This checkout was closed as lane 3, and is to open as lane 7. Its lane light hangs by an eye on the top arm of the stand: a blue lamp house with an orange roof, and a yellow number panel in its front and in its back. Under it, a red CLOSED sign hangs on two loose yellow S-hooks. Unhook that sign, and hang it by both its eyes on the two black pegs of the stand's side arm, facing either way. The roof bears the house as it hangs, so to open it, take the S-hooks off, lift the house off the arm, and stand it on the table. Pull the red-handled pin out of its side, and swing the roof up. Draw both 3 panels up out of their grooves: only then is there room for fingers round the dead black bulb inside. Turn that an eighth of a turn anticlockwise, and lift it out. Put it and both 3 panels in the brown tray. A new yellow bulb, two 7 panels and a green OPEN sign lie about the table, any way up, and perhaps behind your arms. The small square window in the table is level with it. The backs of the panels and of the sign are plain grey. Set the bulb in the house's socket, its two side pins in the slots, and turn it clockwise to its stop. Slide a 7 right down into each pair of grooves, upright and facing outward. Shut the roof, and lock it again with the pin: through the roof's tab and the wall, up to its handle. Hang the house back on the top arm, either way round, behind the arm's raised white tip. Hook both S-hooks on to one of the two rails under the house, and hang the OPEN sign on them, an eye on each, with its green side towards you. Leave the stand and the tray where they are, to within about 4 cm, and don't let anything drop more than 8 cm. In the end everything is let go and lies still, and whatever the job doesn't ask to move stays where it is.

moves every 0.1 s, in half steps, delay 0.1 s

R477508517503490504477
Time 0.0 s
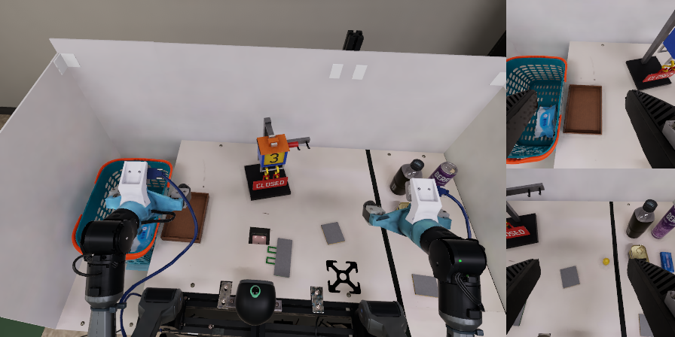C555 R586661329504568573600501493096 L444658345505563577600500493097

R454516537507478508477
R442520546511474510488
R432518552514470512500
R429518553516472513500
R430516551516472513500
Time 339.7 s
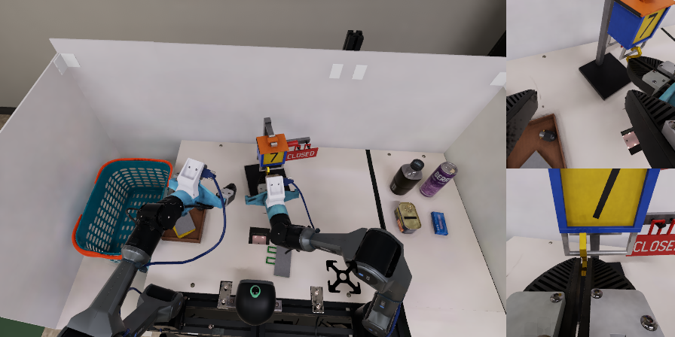C555 R514702381486526596599502514006 L475682364539556573589496455096

R496520520
R497522514
R497526510
R499522506
R498522504
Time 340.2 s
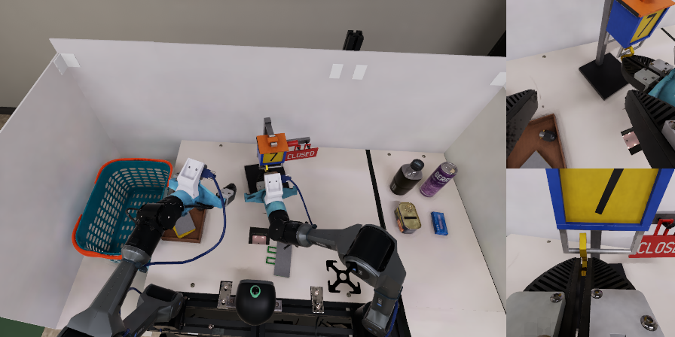C555 R513705384486526595599500515006 L475682364539556573589496455096

R501522503
R502524501
R502518501
R504514500
R506510501
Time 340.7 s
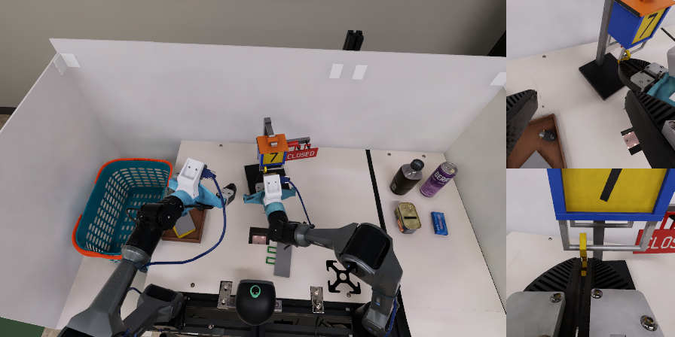C555 R512707384485527595599502515006 L475682364539556573589496455096

R506510501
R506510501
R506510501
R506508501
R504506500
R503504499
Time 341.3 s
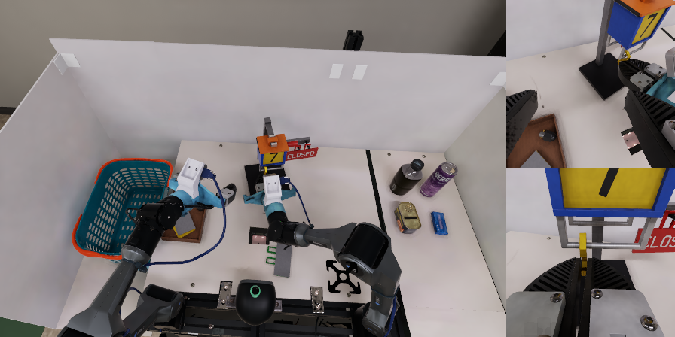C555 R513708385486527595599501515006 L475682364539556573589496455096

hold
hold
hold
R500500500502500501514
R500500500502500501512
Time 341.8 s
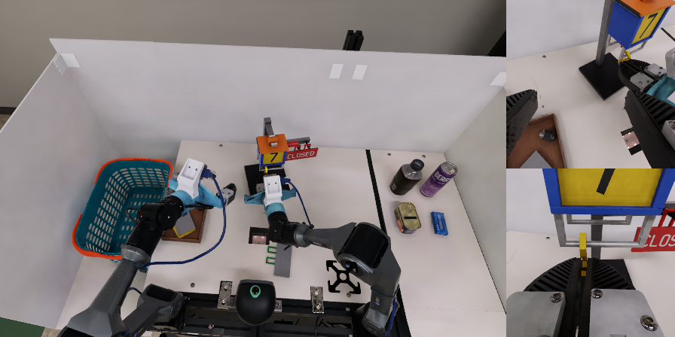C555 R513709385486527595599501514007 L475682364539556573589496455096

R500500500502500501508
hold
hold
hold
R501498485
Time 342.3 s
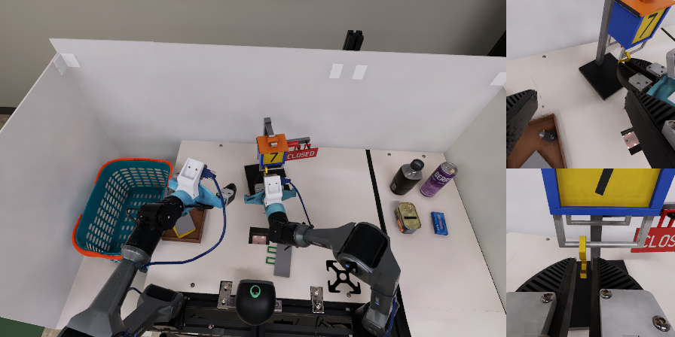C555 R513708385486526596599502514016 L475682364539556573589496455096

R503494472
R502492474
R501486473
R502484474
R502486474
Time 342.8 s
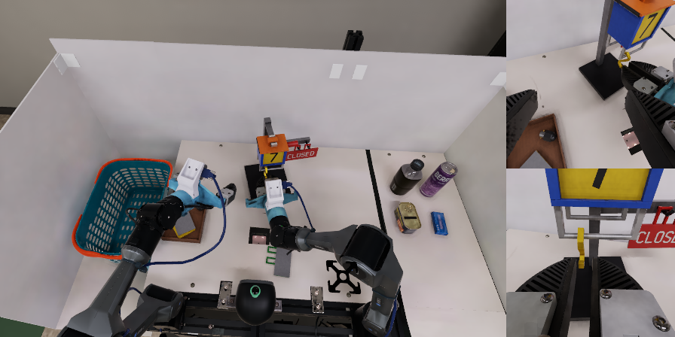C555 R514709381486526596599500514016 L475682364539556573589496455096

R502488479
R501488480
R501488480
R501488480
R501488480
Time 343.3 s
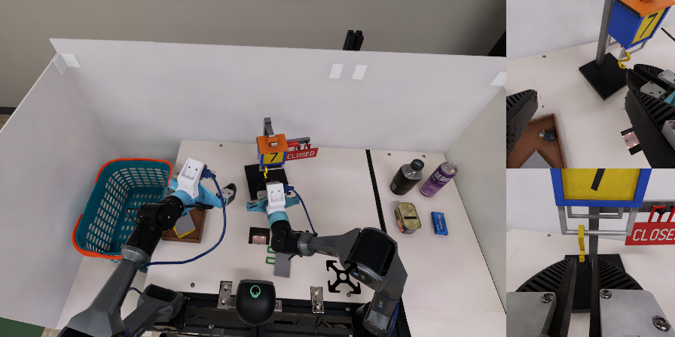C555 R515708377486526596599501514016 L475682364539556573589496455096

R500490487
R500490491
R499492493
R498492495
R498492495
R498492495
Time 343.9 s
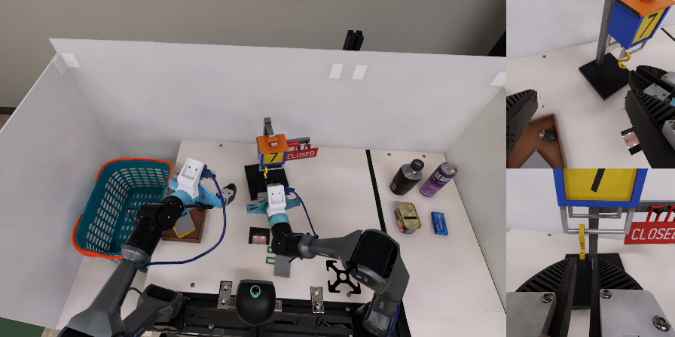C555 R515707376486526596599501514016 L475682364539556573589496455096

R499494497
hold
hold
hold
R496496503490492511500
R494494503480484521500
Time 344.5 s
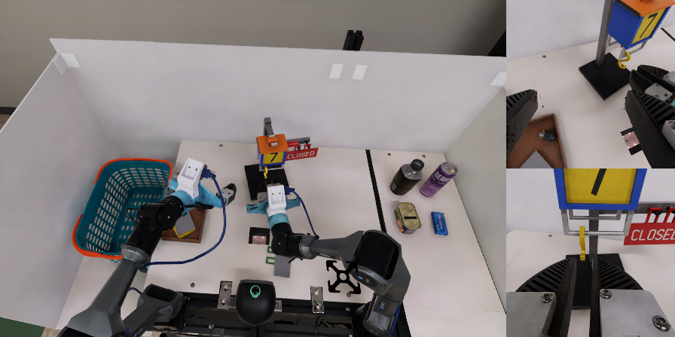C555 R515706375486526596599502514016 L475682364539556573589496455096

R491494500472476528500
R496496495466472530500
R502500483464472526500
R508502472463472523500
R522508458458474519500
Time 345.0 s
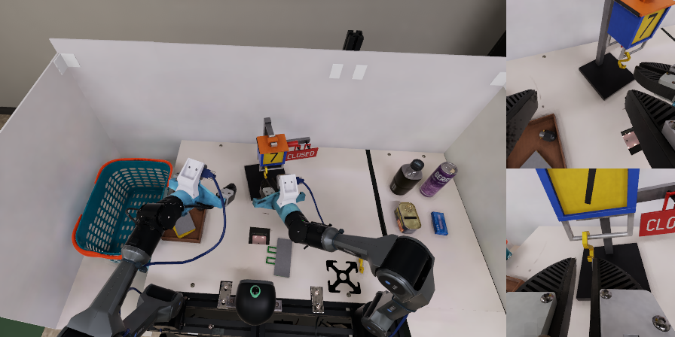C555 R515703374467538586594524525016 L475682364539556573589496455096

R533512445454476514500
R545520436453482507500
R552524430456486502500
R548524439464490499500
R550526438466494496500
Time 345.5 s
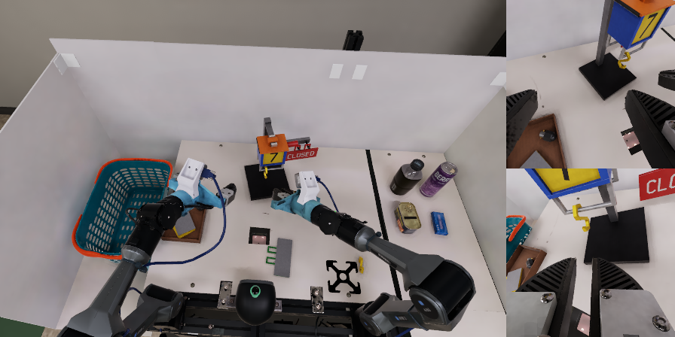C555 R523703363452556568587541527016 L475682364539556573589496455096

R556528437465496493500
R564530434463498492500
R548526453472500492500
R548526453475502491500
R555526447473504490500
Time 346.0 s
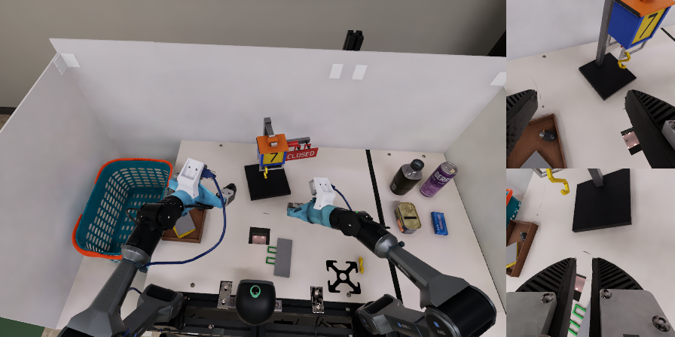C555 R533706352453569554588543521016 L475682364539556573589496455096

R567528438468506488500
R550524452475504491500
R554532458475506487500
R563538461475506482500
R575544456473508479500
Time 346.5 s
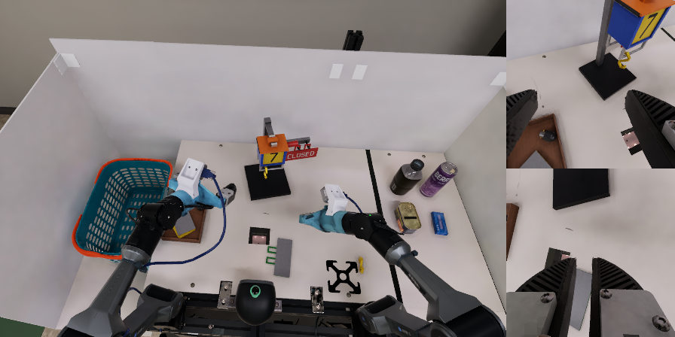C555 R543709343459579545591540512016 L475682364539556573589496455096

R556534466479506484500
R556532462478506486500
R563530454476510485500
R573534443472510481500
R558528454476508485500
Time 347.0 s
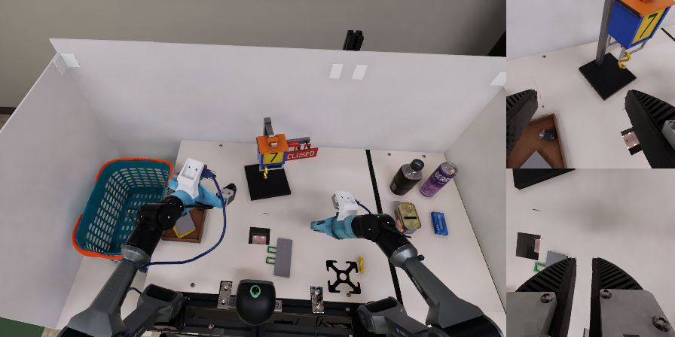C555 R555714336470588536595531503016 L475682364539556573589496455096

R561530457477508483500
R568534457475508482500
R577540452471508478500
R559532461477504483500
R557530456474504484500
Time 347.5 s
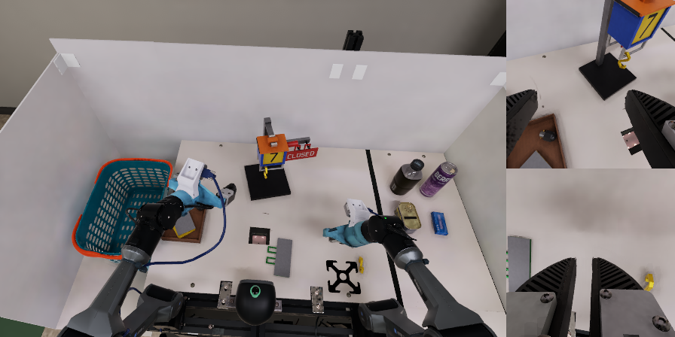C555 R567719329482595525598520494016 L475682364539556573589496455096

R564532448470506484500
R569534442466506482500
R554528449472504485500
R545522454474504489500
R538518457478504491500
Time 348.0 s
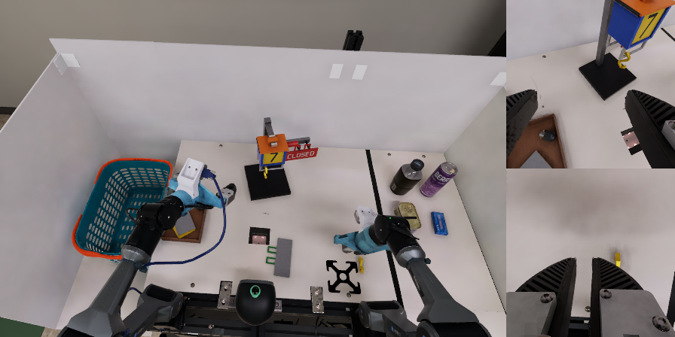C555 R578723322492599512599510489016 L475682364539556573589496455096

R537516456477504492500
R531516458479504493500
R527514462480504494500
R522512466482504495500
R520510470482502495500
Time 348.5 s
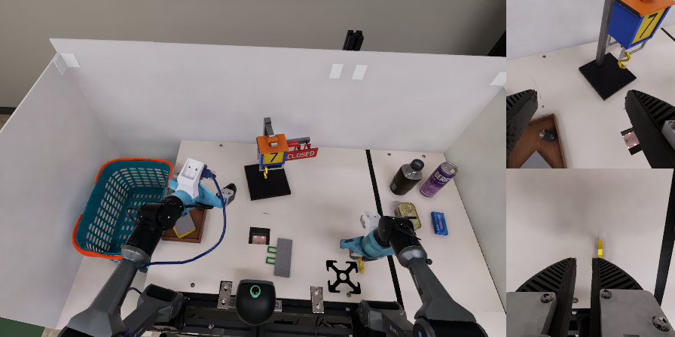C555 R583725317496600506599505487016 L475682364539556573589496455096

R520510470482502495500
R520510470482502495500
R519508472484504496500
R513508475486502497500
R509506478488502498500
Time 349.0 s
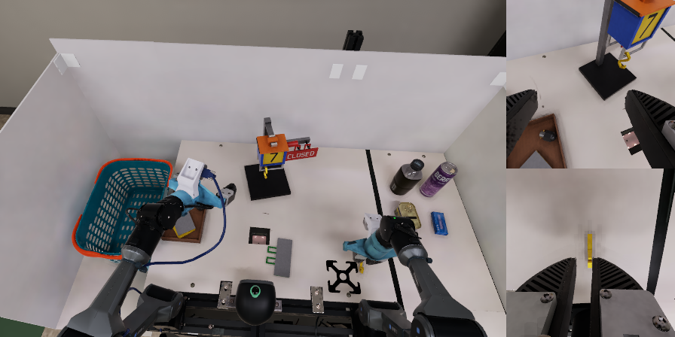C555 R586726315498600501599502486016 L475682364539556573589496455096

R508506480489502499500
R506506480489502499500
R506506480489502499500
R505506482489502499500
R505504487492502498500
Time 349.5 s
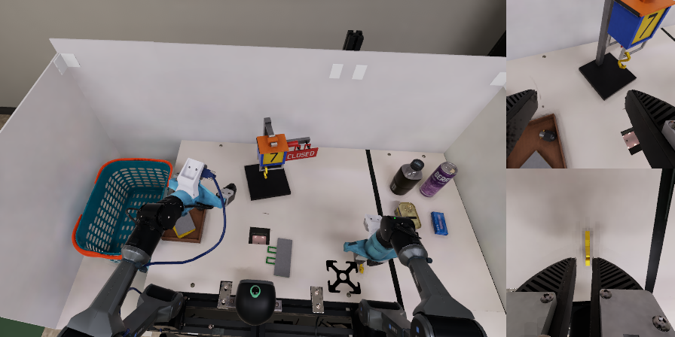C555 R586726314499600499599501486016 L475682364539556573589496455096

R505504491
R502502496
hold
hold
hold
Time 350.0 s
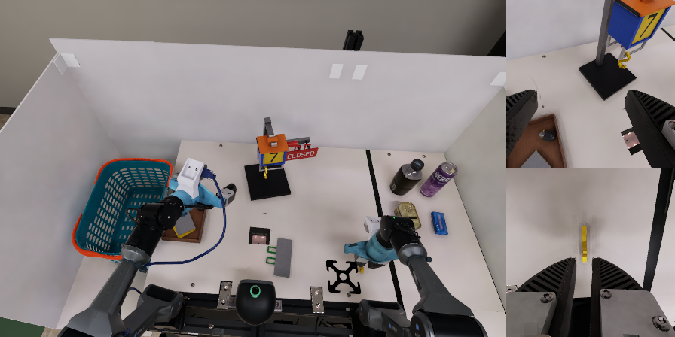C555 R587726313500600496599500485016 L475682364539556573589496455096

hold
R501514503487500502500
R500526504478500504500
R500524509479500505500
R500522509489500503500
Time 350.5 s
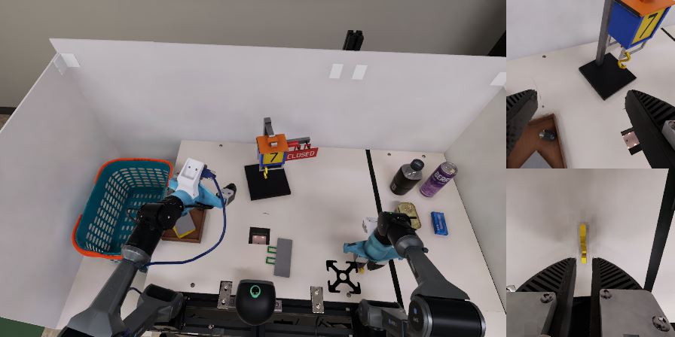C555 R587729312499599487599499485016 L475682364539556573589496455096

R500518509496500503500
R498518508
R498518508
R498514508
R498514508502500501500
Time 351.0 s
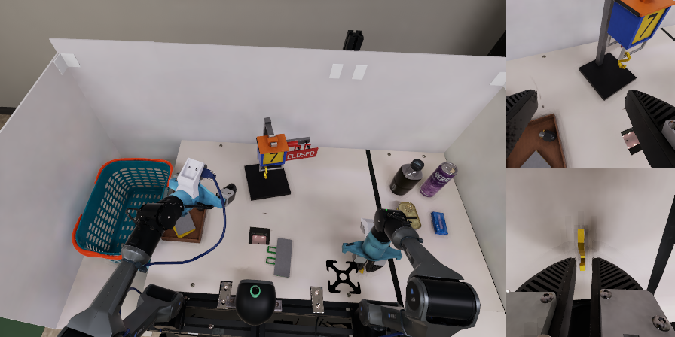C555 R587733312498598482599499484016 L475682364539556573589496455096

R497516505
R497516505
R497512505
R498506508
R498502508504500500483
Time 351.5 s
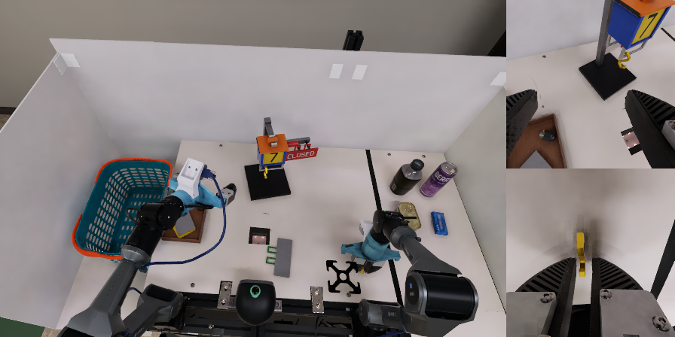C555 R587735311498598481599499484016 L475682364539556573589496455096

R498502508504500500483
R498502508504500500495
R498502508504500500495
R497502505504500502495
R497502505
R497502505
R500500504
R500500504
R498500504
R498500504
R500500504
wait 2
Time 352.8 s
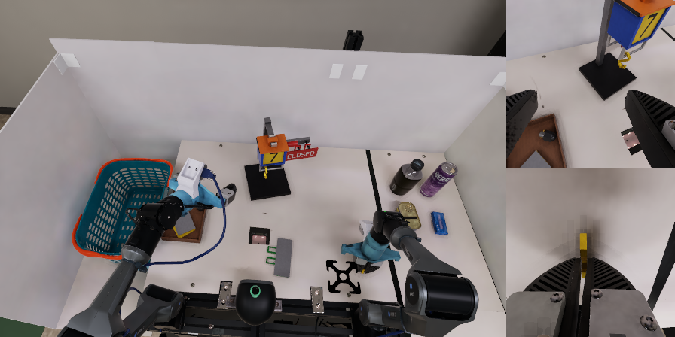C555 R587735311498598481599499484006 L475682364539556573589496455096

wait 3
R499488506512498499495
R497474510522498498495
R482468525530494502495
R469466533530490507495
R457468547532486512495
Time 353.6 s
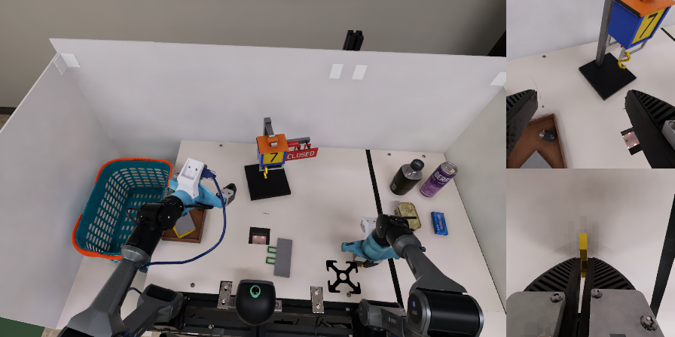C555 R586733316497600496599503485006 L475682364539556573589496455096

R451466555535484514495
R465474536524488510495
R464472538525488509495
R459470544527486510495
R463474537523488508495
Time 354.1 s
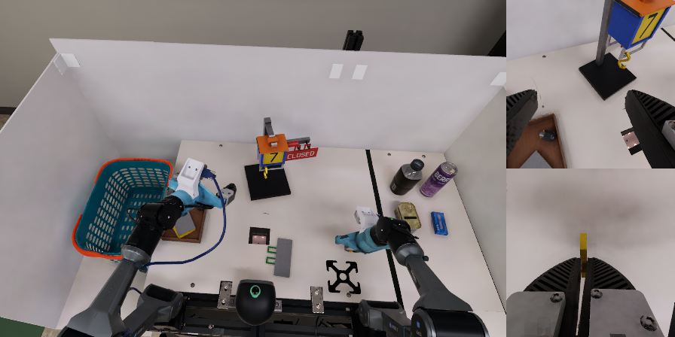C555 R578728327488597519599513494006 L475682364539556573589496455096

R459472544525488509495
R453472550528488508495
R454472548526488507495
R450474553526488507495
R446476555524488506495
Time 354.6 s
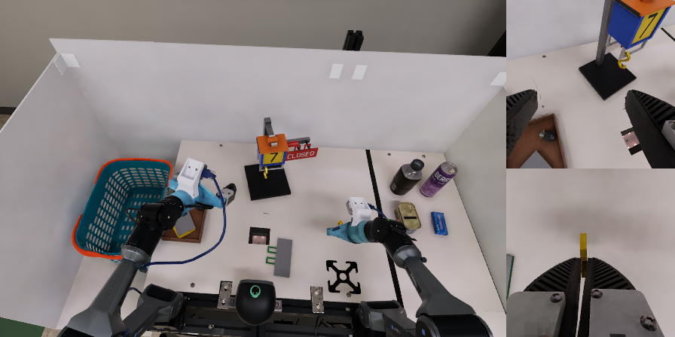C555 R570723338481591538598519504006 L475682364539556573589496455096

R443478561526488507495
R440478563526490507495
R436476566528490508495
R434474565528492508495
R451478546520492506495
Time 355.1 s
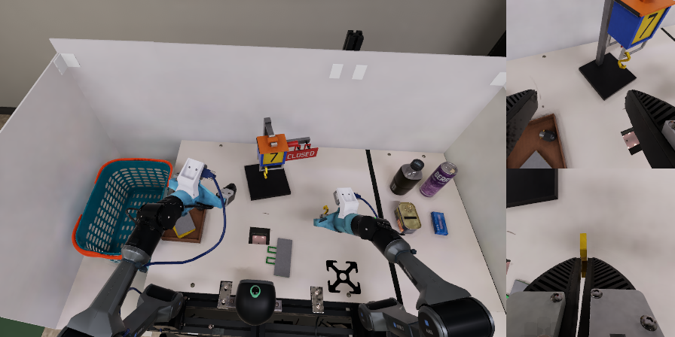C555 R559720351475580554597522513006 L475682364539556573589496455096

R449476545520494504495
R439474547525494504495
R430470556529494506495
R427466557533498506495
R424464555536500505495
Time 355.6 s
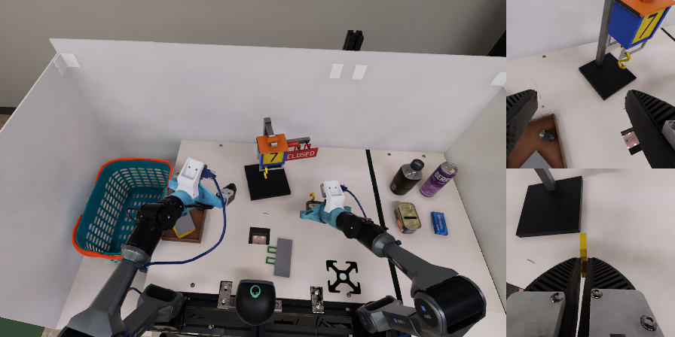C555 R549717362471569567596522519006 L475682364539556573589496455096

R430466547531500505495
R430464542535502503495
R422462540540506501495
R423458530545508496495
R431456520546512495495
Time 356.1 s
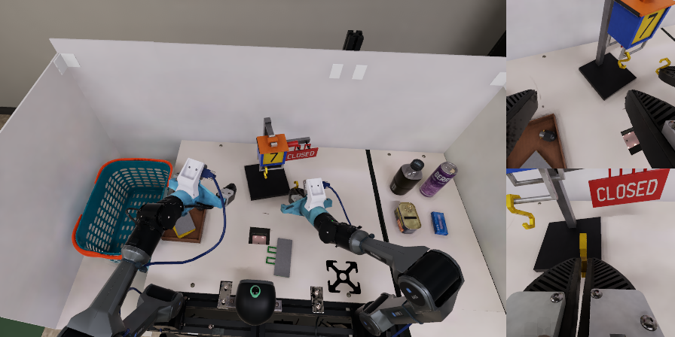C555 R535712371473549583596518521006 L475682364539556573589496455096

R442456503543514491495
R447458493544514489495
R458462494538512488495
R464466499531510489495
R470476509518504496495
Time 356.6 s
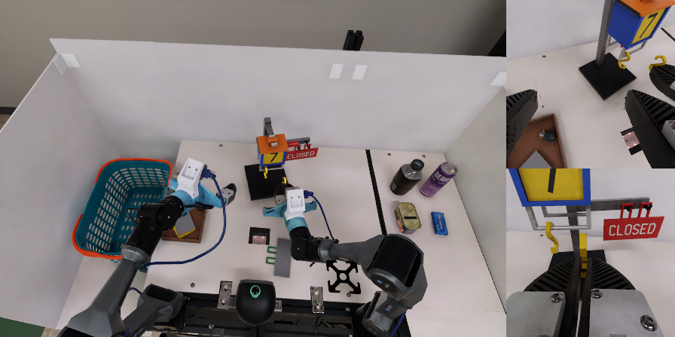C555 R526705372486523596599504513006 L475682364539556573589496455096

R476486516507500499495
R477494517
R477496517
R479498518499494502495
R478500520499492502495
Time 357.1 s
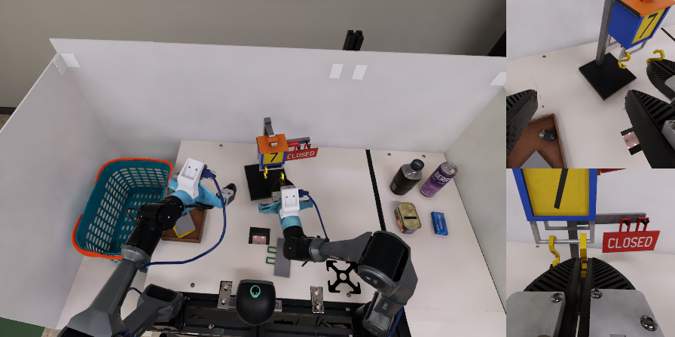C555 R525703375491517598600501509006 L475682364539556573589496455096

R476502519497492501495
R475502514497492501495
R474502507497492501495
R476502503497490501495
R477502501497490501495
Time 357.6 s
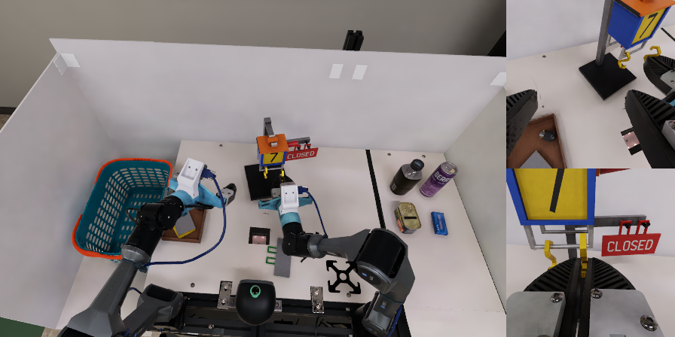C555 R525703378491516598600501509006 L475682364539556573589496455096

R477502501497492501495
R477504501496492503495
R481502501497494501495
R487502500
R494500499
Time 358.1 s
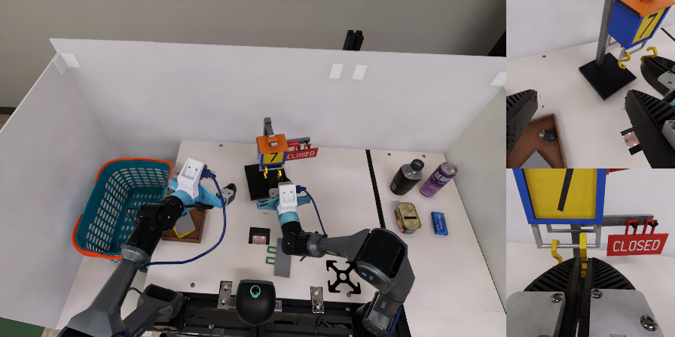C555 R523703378488517598599501512006 L475682364539556573589496455096

hold
hold
hold
R497502510
R496504520497500501495
R497506528
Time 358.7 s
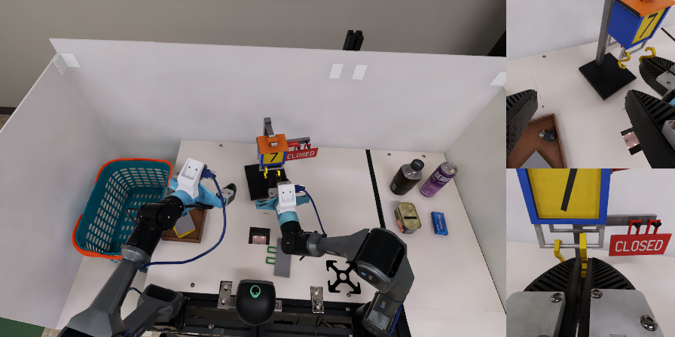C555 R522703379487518598599501513006 L475682364539556573589496455096

R502506530
R503506529496500498495
R502506526
R500508521
R502510517
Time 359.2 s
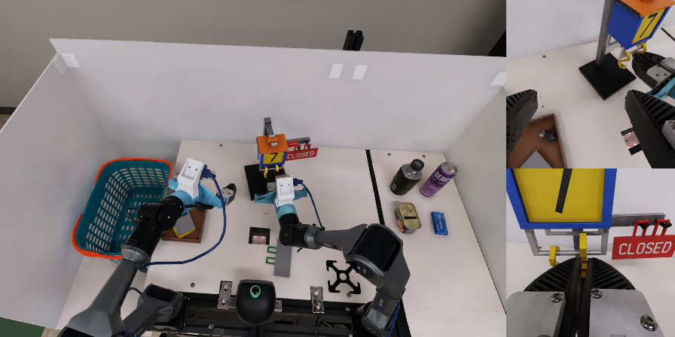C555 R521705384487520597599502513006 L475682364539556573589496455096

R502512513
R504514509
R503510506
R504510505
R507510504
